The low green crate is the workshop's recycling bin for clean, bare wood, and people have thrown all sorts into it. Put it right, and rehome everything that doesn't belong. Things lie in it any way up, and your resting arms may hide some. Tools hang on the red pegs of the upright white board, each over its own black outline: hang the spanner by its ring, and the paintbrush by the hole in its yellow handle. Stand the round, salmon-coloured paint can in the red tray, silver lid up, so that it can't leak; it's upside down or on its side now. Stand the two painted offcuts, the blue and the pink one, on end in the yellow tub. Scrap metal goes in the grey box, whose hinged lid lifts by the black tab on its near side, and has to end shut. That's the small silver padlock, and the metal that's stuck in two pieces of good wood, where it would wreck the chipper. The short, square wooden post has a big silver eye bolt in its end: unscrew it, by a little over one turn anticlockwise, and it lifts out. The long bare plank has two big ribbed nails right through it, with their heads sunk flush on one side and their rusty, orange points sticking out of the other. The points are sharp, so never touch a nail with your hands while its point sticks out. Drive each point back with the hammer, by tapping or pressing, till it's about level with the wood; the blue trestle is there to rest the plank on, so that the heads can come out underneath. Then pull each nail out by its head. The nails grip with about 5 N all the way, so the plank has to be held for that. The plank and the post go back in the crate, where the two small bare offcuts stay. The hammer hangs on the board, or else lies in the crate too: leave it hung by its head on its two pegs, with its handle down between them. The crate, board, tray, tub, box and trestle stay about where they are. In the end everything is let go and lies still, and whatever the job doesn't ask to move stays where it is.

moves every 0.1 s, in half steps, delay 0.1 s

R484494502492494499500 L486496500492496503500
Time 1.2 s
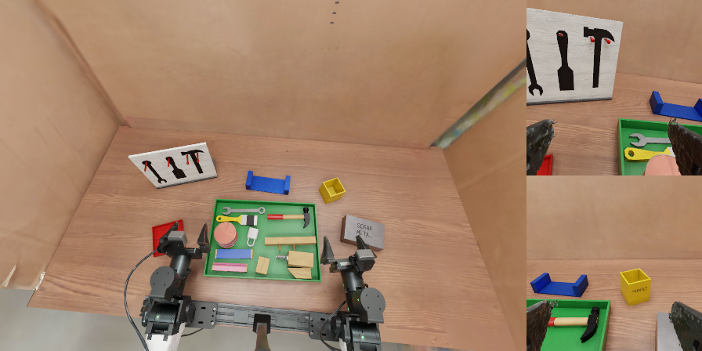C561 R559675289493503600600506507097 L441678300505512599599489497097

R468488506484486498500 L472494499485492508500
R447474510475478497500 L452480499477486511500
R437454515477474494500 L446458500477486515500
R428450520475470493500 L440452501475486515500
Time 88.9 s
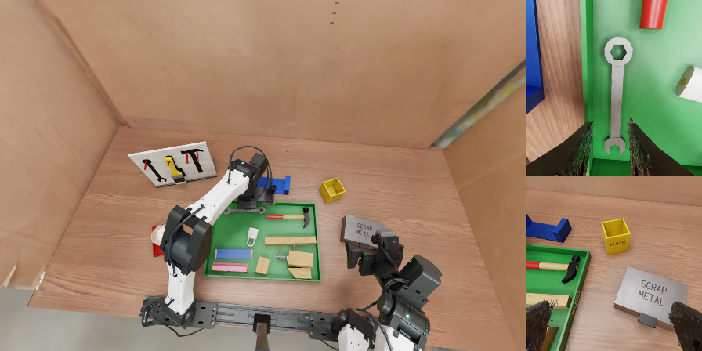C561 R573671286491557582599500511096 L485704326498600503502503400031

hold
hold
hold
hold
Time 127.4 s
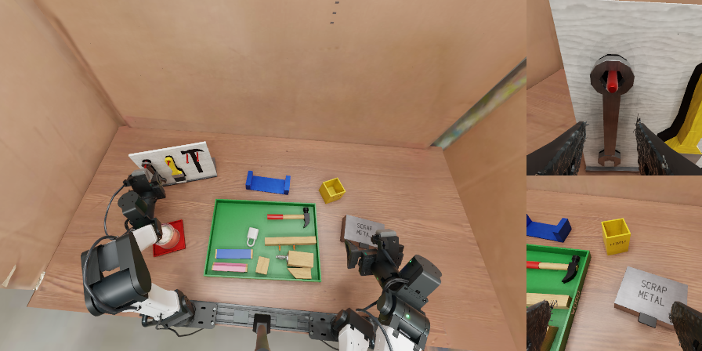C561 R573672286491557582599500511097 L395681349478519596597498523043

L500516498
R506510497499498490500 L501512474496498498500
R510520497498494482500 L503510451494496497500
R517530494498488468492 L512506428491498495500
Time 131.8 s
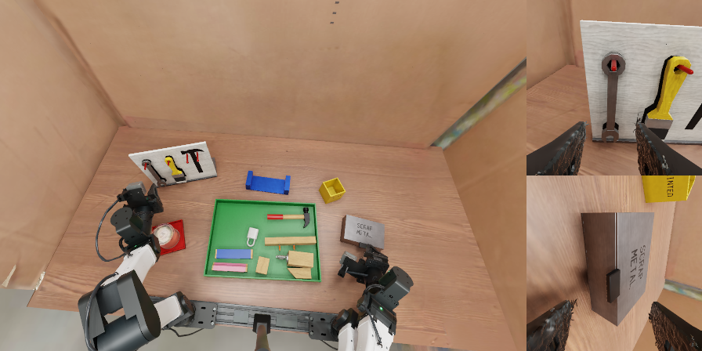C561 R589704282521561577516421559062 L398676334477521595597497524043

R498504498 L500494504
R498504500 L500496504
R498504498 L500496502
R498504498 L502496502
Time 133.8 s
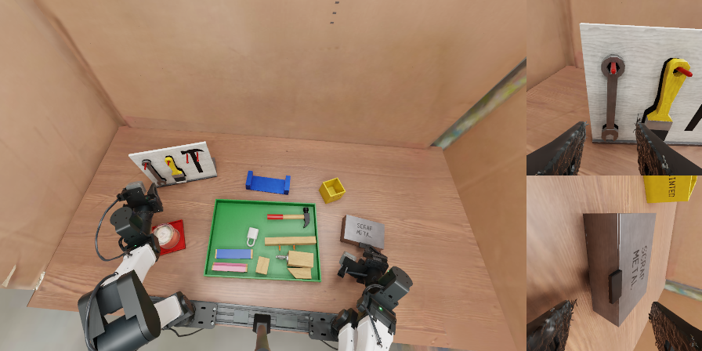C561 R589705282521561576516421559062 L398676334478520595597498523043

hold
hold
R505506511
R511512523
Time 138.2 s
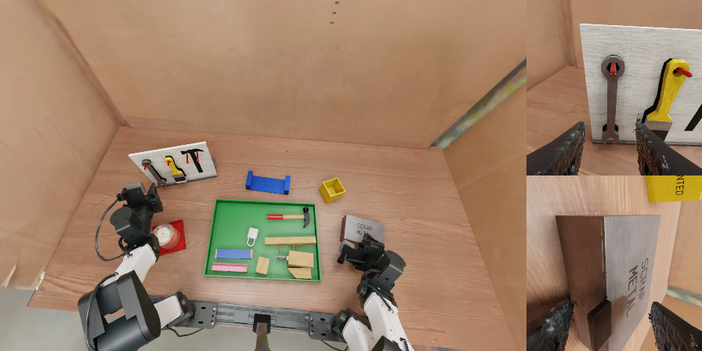C561 R591709292520562576516422560062 L398676334478520595597498523043

R504456504
R505444506506500497500
R505442506504500498495
R503442508502500498495
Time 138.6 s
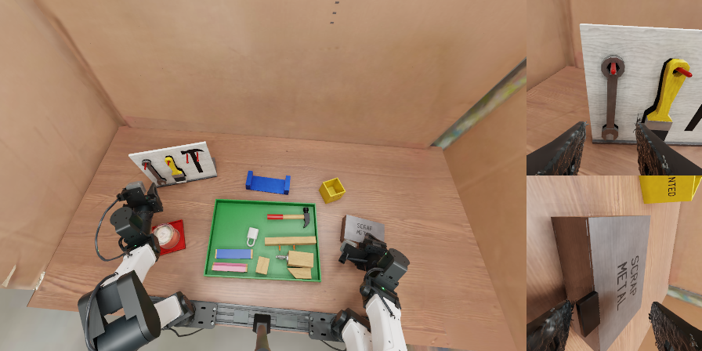C561 R591705292519564574517423562061 L398676334478520595597498523043

R505442511496500498495
R512440517490502499500
R515438527480502500494
R516442534472502501495
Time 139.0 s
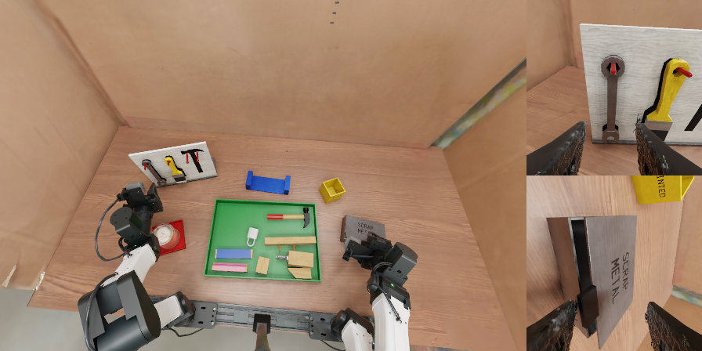C561 R591698292517571568520430568055 L398676334478520595597498523043

R519446540466502502494
R519448544464500502500
R522454550464500504495
R522462552462500504500
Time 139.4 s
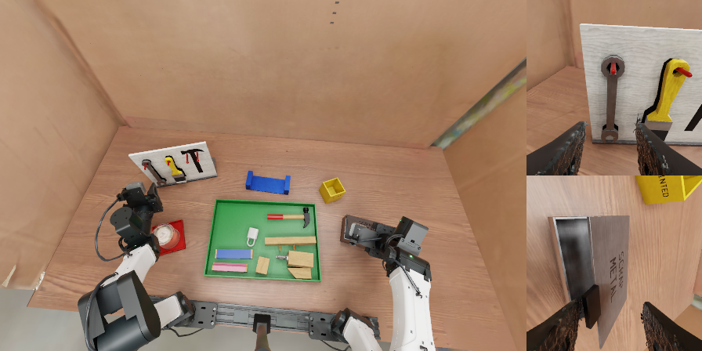C561 R592690297511586549523450583048 L398676334478520595597498523043

R520470556462500504494
R521474558462500504495
R521480564468500502500
R521486566472500501500
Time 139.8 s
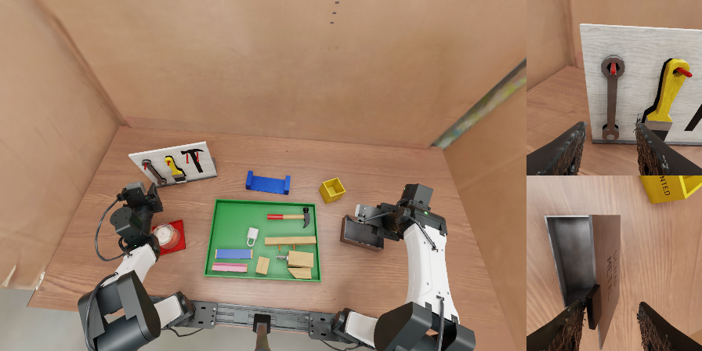C561 R595685305505596526525473593042 L398676334478520595597498523043

R513494547484500500500
R513500541488500499500
R508500535488500501500
R506502536490498501500
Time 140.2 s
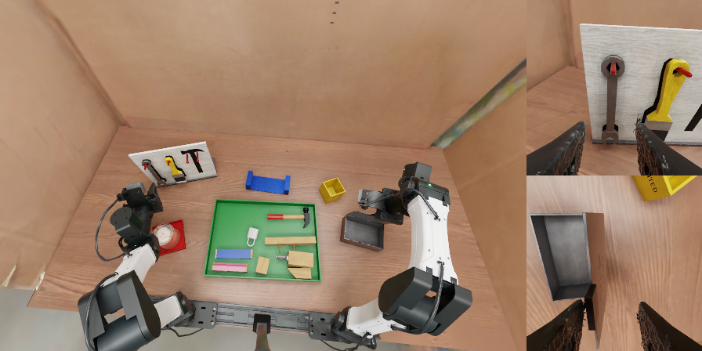C561 R598682313503599516526484595042 L398676334478520595597498523043

R504508532492498501500
R503510526492498501500
R503510526492498499500
R500510520492498499500
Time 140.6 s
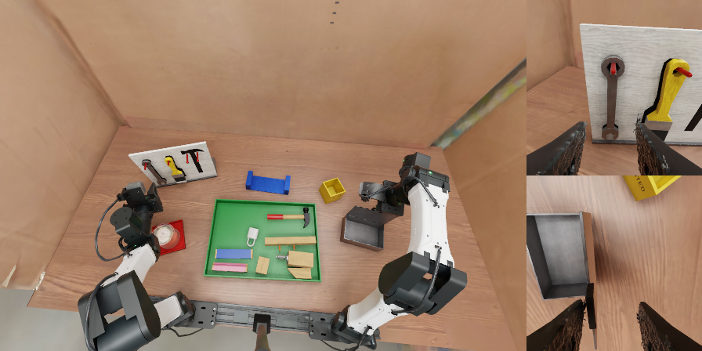C561 R599682318502599512526488596042 L398676334478520595597498523043

R500510518494498499500
R500512518
R500512518
R500512514
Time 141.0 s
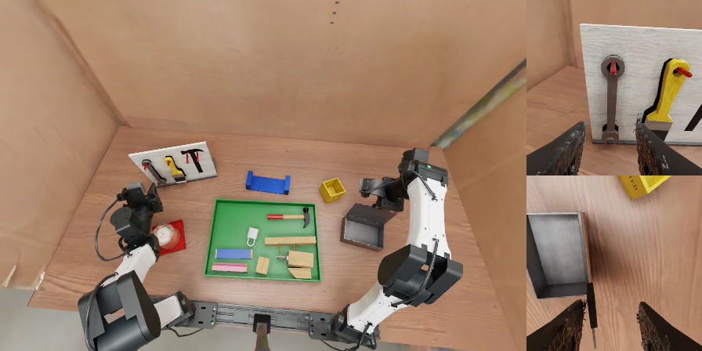C561 R600682321503599511527489596042 L398676334478520595597498523043

R497510508
R497508506
R496508504
R496510502
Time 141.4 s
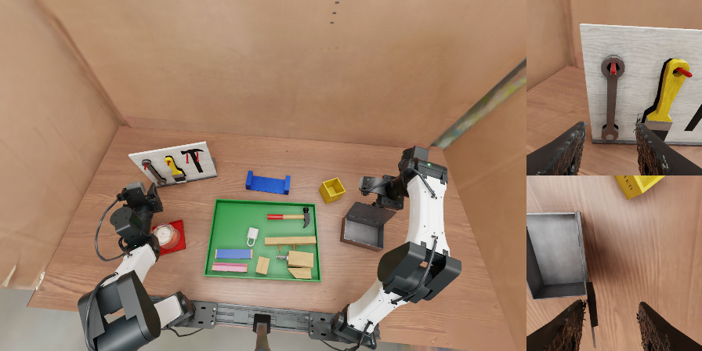C561 R600682322503599511527489596042 L398676334478520595597498523043

R494512503
R494512503
R494512503
R494512503
R494512503
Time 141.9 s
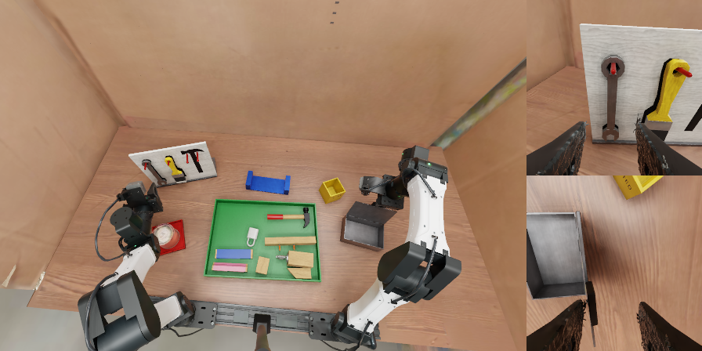C561 R600682323503599511527489596042 L398676334478520595597498523043

R496510500
R498506500
hold
hold
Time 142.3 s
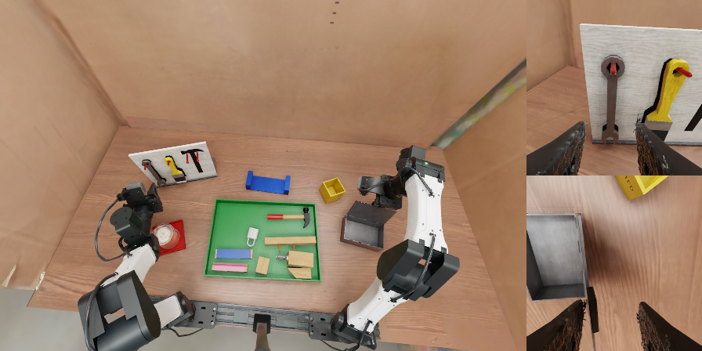C561 R600683323503600509526490596042 L398676334478520595597498523043

hold
hold
hold
hold
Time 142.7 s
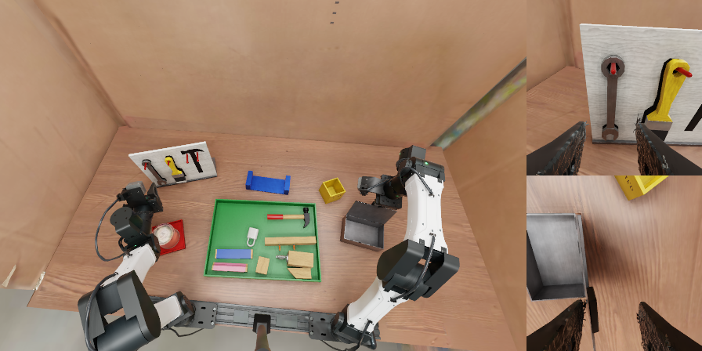C561 R600683323503600509526490596042 L398676334478520595597498523043

hold
hold
hold
hold
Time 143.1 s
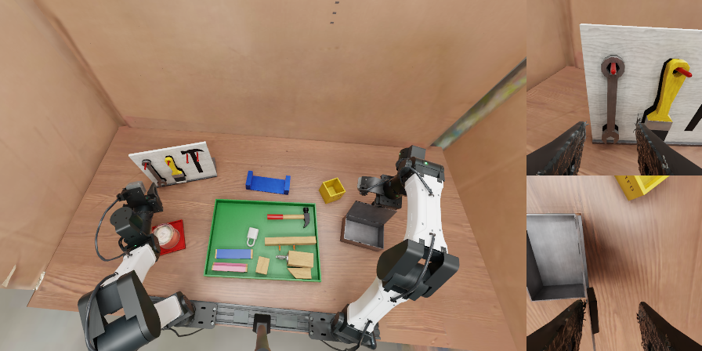C561 R600683323503600509526490596042 L398676334478520595597498523043

hold
hold
hold
hold
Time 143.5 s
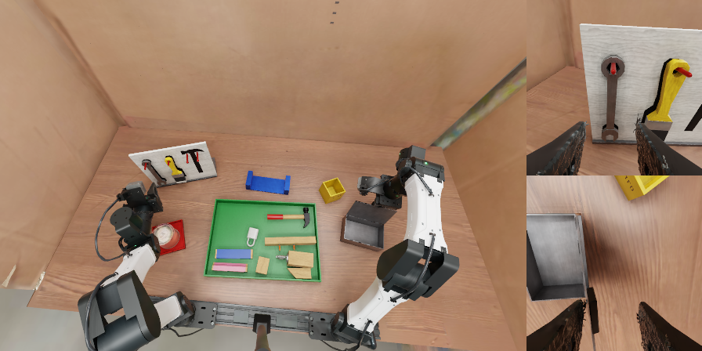C561 R600683323503600509526490596042 L398676334478520595597498523043

hold
hold
hold
hold
hold
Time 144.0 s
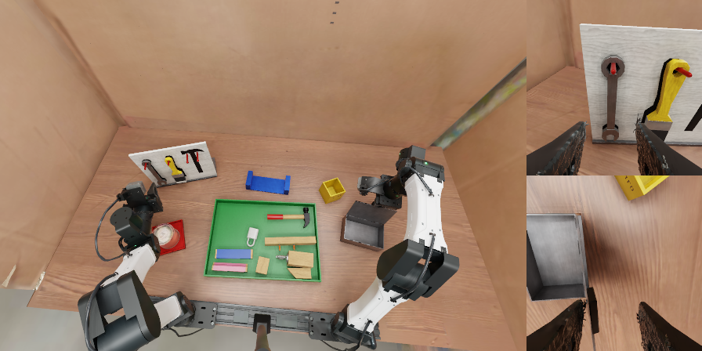C561 R600683323503600509526490596042 L398676334478520595597498523043

hold
hold
hold
hold
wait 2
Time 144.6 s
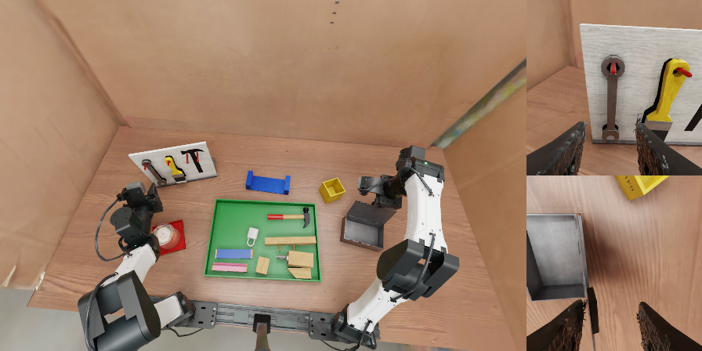C561 R600683323503600509526490596042 L398676334478520595597498523043

hold
hold
hold
hold
hold
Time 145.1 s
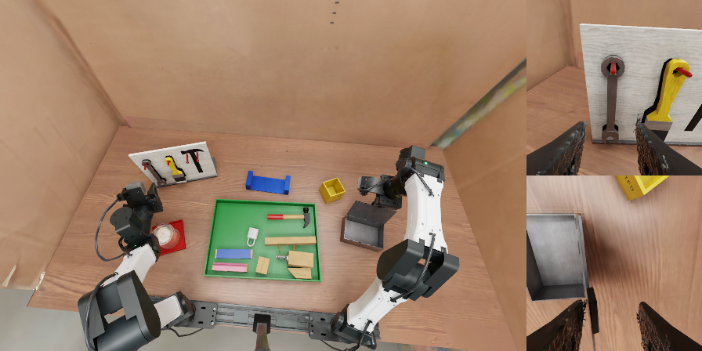C561 R600683323503600509526490596042 L398676334478520595597498523043

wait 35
R500478496506498499500
R499458492510498497500
R491436491514500496500
R485416492520504496500
R459418491518514498500
R430434488514524502500
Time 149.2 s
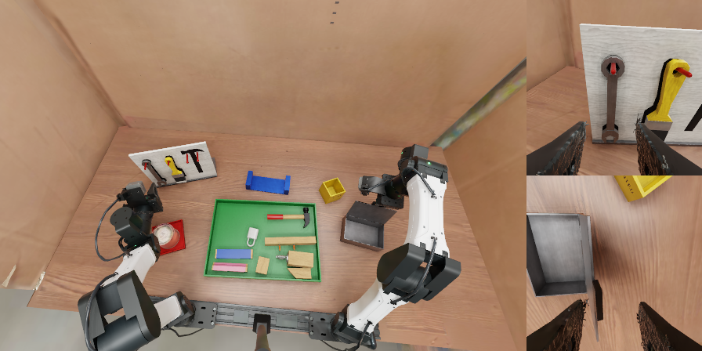C561 R599679322504599512525488596042 L398676334478520595597498523043

R443458490511522505500
R438476485505530508500
R433490477501536510500
R423492478499538512500
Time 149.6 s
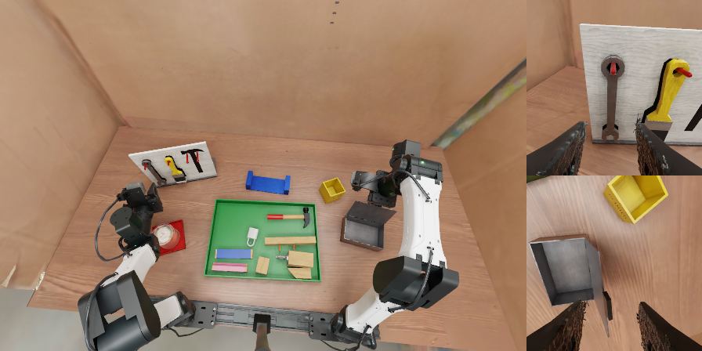C561 R588673322503599515533485593042 L398676334478520595597498523043

R419490477501542512504
R419490475501546512500
R425492476501544512500
R425494478501546512500
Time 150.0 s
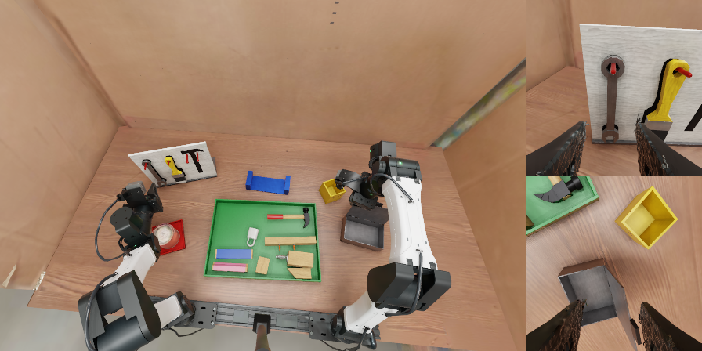C561 R574673320500599513547489588045 L398676334478520595597498523043

R423498480499550512500
R432498481499546510500
R430508486499546510506
R430516486497548508506
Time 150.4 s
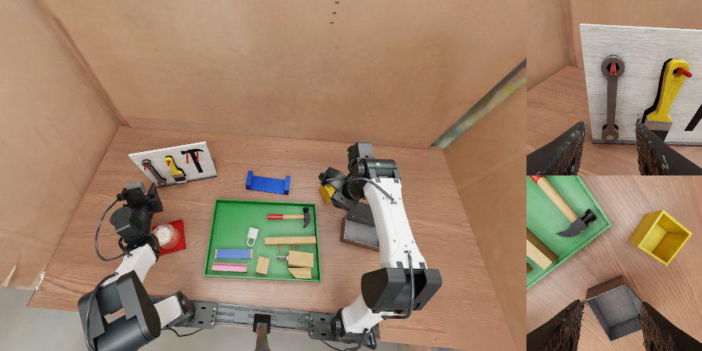C561 R561675319498599511562493578046 L398676334478520595597498523043

R432518489497546508500
R430518490497546508500
R428522490495548509500
R432524489493546507500
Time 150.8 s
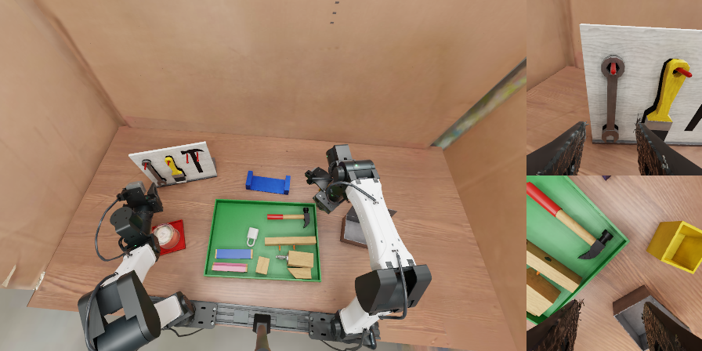C561 R549677318496599510575496566050 L398676334478520595597498523043

R429530492493546507505
R427534494493548507505
R429530496495546507500
R427530492494548505500
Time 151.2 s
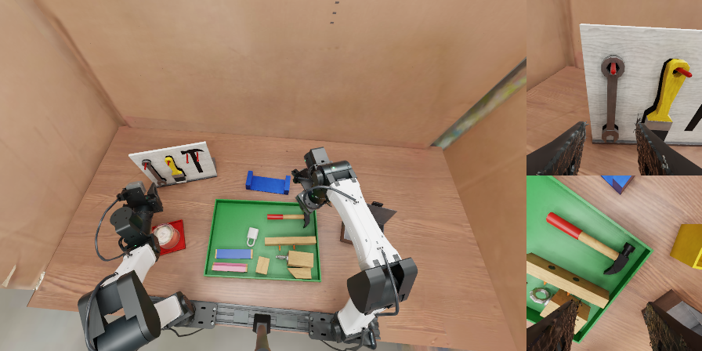C561 R536679317495600508585500552054 L398676334478520595597498523043

R425532492494548505500
R427530494496546504500
R427530492496548504500
R426530490496548504500
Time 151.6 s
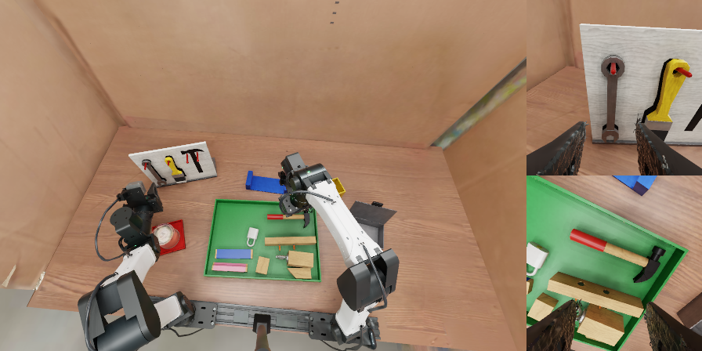C561 R523684314495600505593503536054 L398676334478520595597498523043

R424530488496548502500
R424530486496548502500
R424530484498548502500
R426530484498548502500
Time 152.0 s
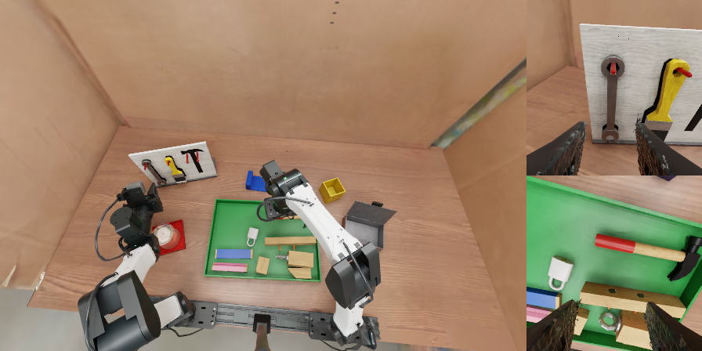C561 R510689311496600502598504519054 L398676334478520595597498523043

R425532480498546502500
R427534478498546500500
R431534475498544500500
R441538478500540500500
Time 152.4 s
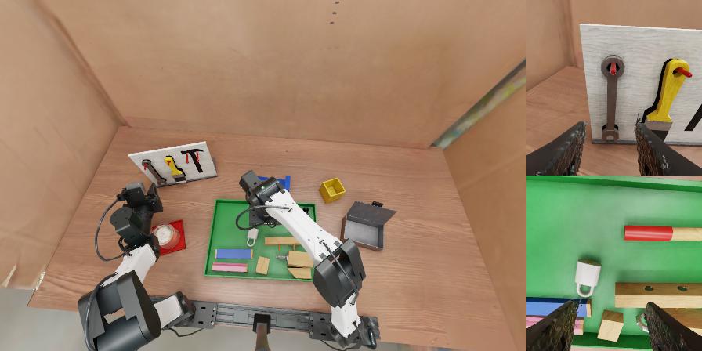C561 R497695306497600500600503501054 L398676334478520595597498523043

R458540483500536500500
R472540485500530498500
R484542482498526496500
R494538485495520494500
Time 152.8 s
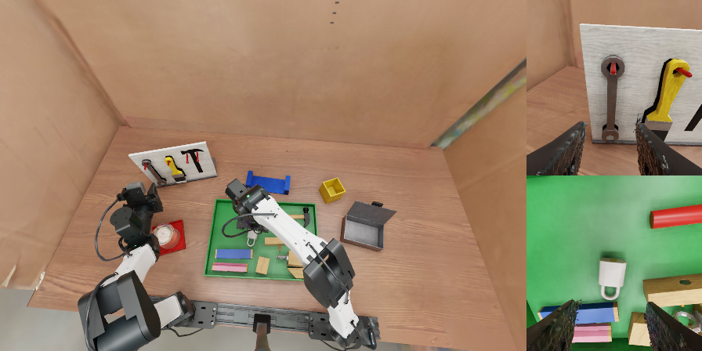C561 R489699303496600502599504488054 L398676334478520595597498523043

R502538486495514494500
R507536489495512494500
R509536489495508494500
R507536487495508494500
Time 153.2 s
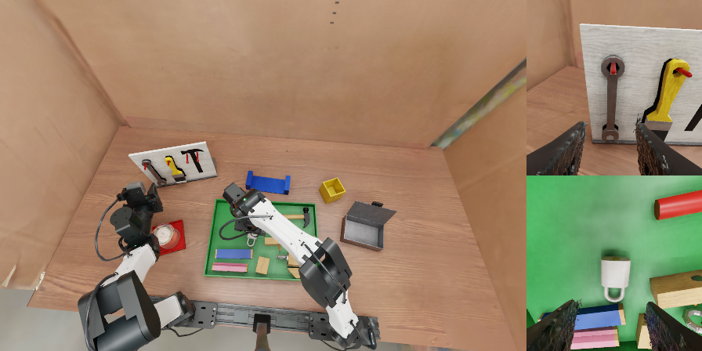C561 R488702302497600501598503483054 L398676334478520595597498523043

R507532489495506494500
R505520491498506496500
R504508496500506498500
R504506496
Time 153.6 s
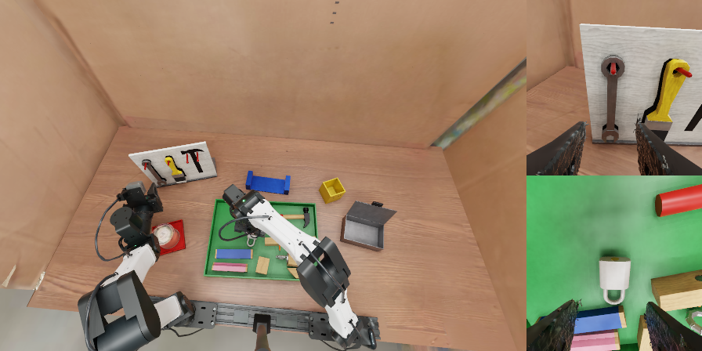C561 R488704301498600500598502481054 L398676334478520595597498523043

R504506496
R504506498
R504506498
R506506497
R506506497
R504506498
R506506497
R504506498
R504506498
R504506498
R504506498
R504506498
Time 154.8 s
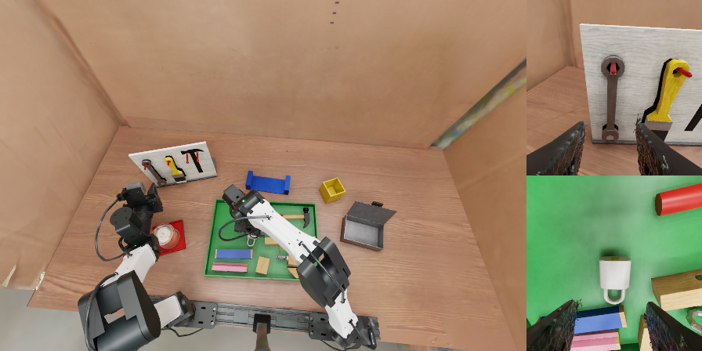C561 R488704301498600500598502481054 L398676334478520595597498523043

R504506498
R506506497
R504506498
R504506498
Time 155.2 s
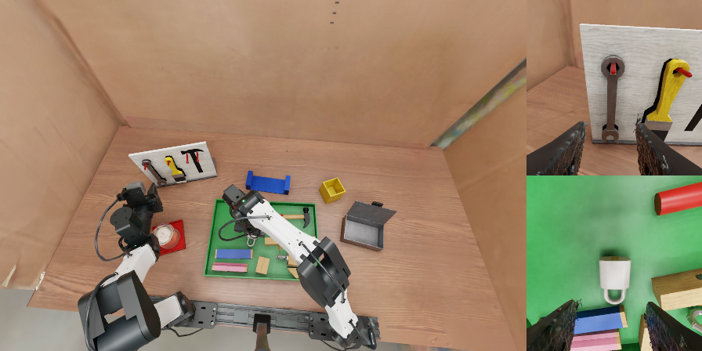C561 R488704301498600500598502480054 L398676334478520595597498523043

R504506498
R504506498
R506506497
R506506497
R506506497
R504506498
R504506498
R504502498
R504502500
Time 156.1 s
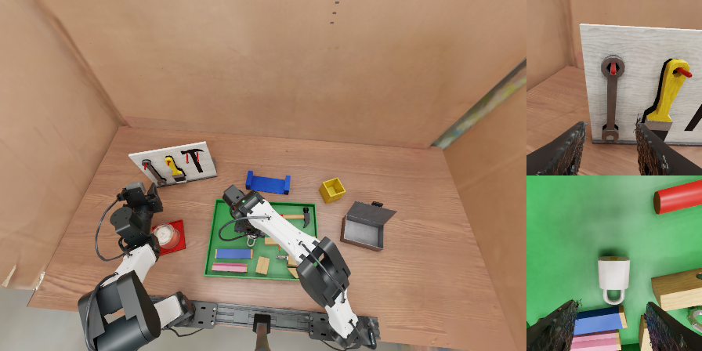C561 R488704301498600500598502480054 L398676334478520595597498523043

R504502500
R502520500
R502538502504502500500
R506558497500502498500
R509564491497500494500
R509554491495500494500
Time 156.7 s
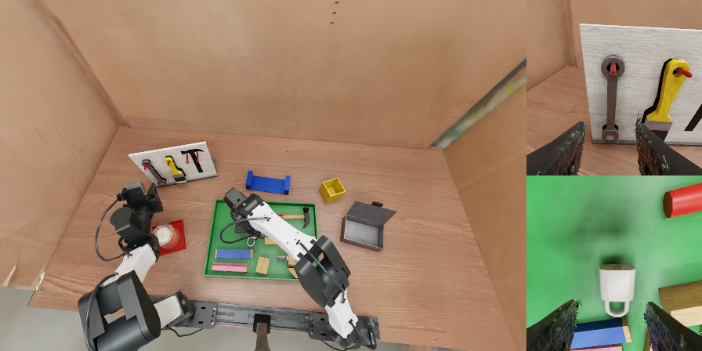C561 R487710302496600502598504479054 L398676334478520595597498523043

R509552491495500494500
R508546495
R506538495
R509536493495502494500
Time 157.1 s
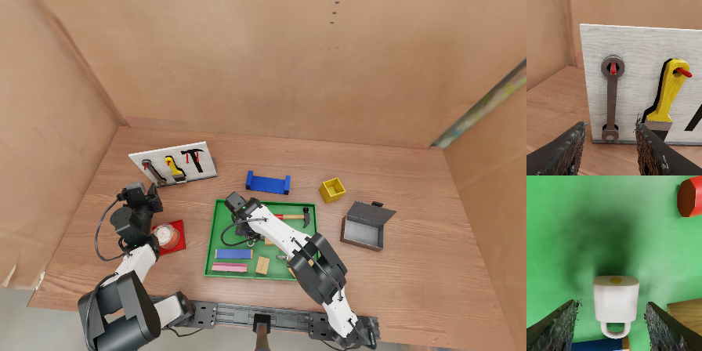C561 R487717301497600501598503479054 L398676334478520595597498523043

R511532491495502494500
R509526493
R506508497500500498500
R500496500500500502500
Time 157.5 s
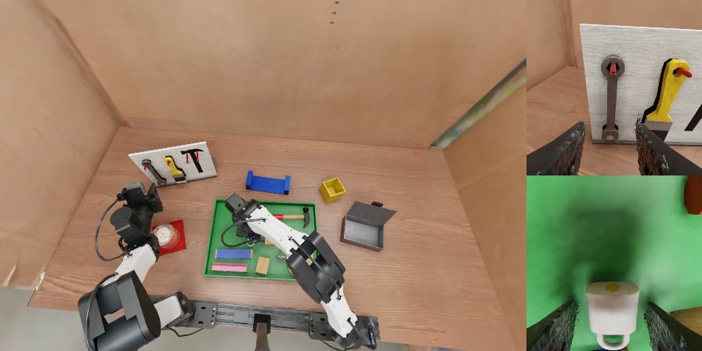C561 R488719301498600501598502479054 L398676334478520595597498523043

R500496500
hold
hold
hold
hold
hold
hold
R500496500
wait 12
R502494500
R500492500
R500492502502500500460
R500492502502500500460
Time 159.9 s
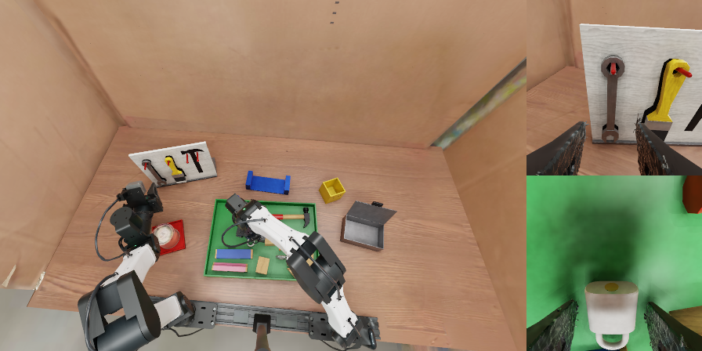C561 R488719301498600501598502479046 L398676334478520595597498523043

R500492502502500500462
R500492502500500500462
R500492502500500500462
R498492502
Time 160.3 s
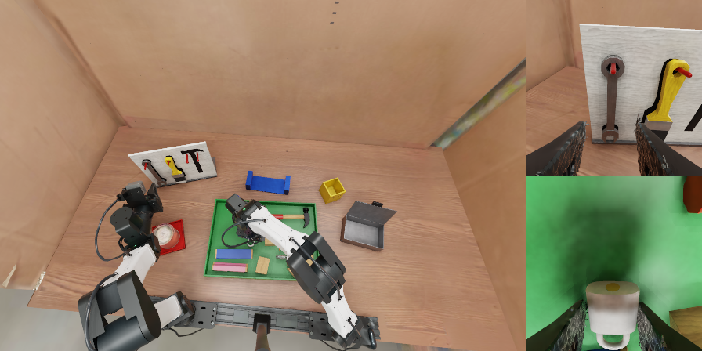C561 R488719301498600500598502479038 L398676334478520595597498523043

R496492502
R496492502
R496492504
R496492504
R497492506
R494492505
R494492505
R494492505
R497492506
R497492506
R494492505
R494492505
R494492505
R495492507
R495492507
R495492507
R495492507
R495492507
R495492507
R496494504
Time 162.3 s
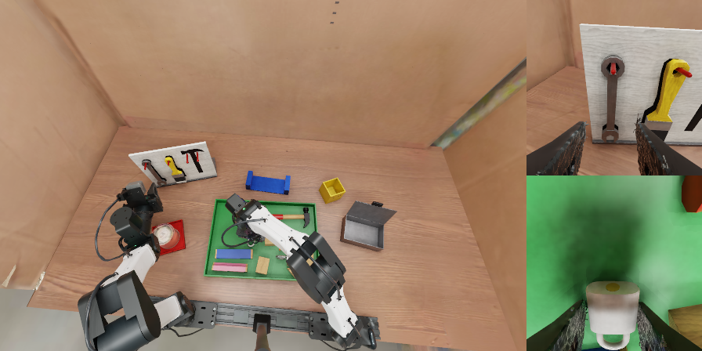C561 R488719301498600500598502479038 L398676334478520595597498523043

R498496502
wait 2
R496464500502500502490
R496432500504500504490
R499408510507502507490
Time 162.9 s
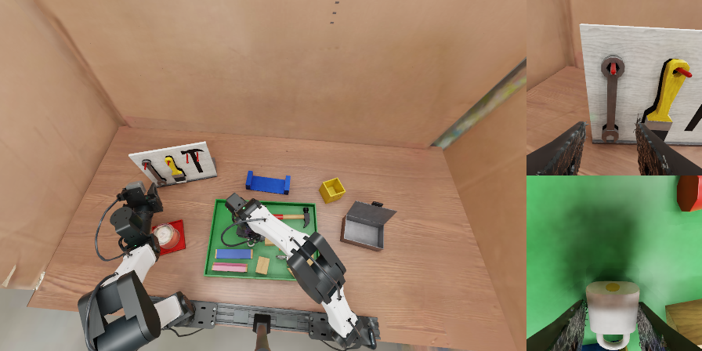C561 R488716300499600500598501479038 L398676334478520595597498523043

R502398516507502507490
R523412522507502507490
R541428526507502509490
R564450533507502509490
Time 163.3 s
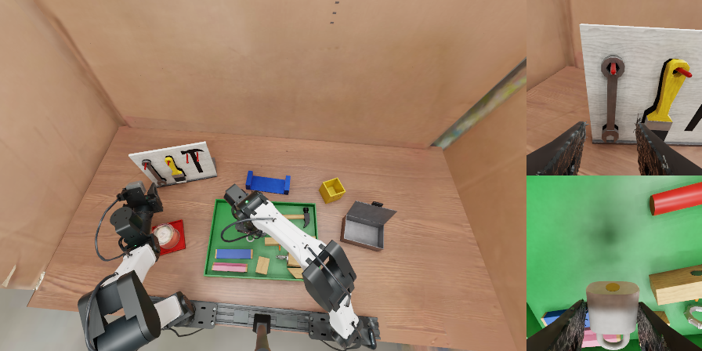C561 R489700302495600503598506479038 L398676334478520595597498523043

R574466536509500509490
R575486526507498507490
R578498517506496503490
R580502511504496504490
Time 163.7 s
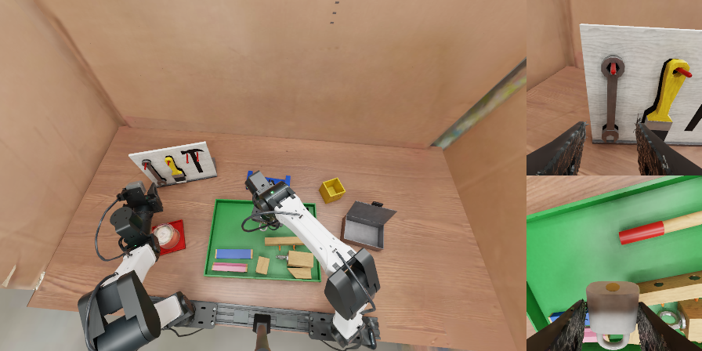C561 R501691309489599511596513476038 L398676334478520595597498523043

R584498511506494503490
R557502506504494502490
R557504502504494502490
R566508501506496501490
